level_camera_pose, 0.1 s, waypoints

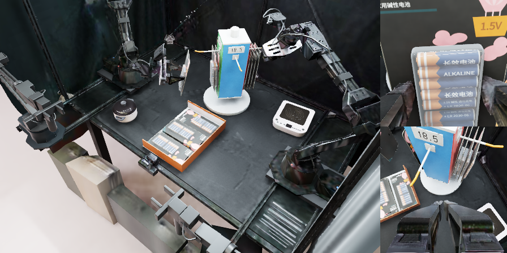R 286 608 919, -27 81 52, 89 1 45, 0. L -37 766 1044, 97 22 8, 6 9 -99, 50. Camera 963, 0 73 69, 100 0 0
R572652480473581552589501545000 L491691511597522508506509401050

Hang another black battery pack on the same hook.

R571652480474581553590501544000 L493690515599510511510506401037
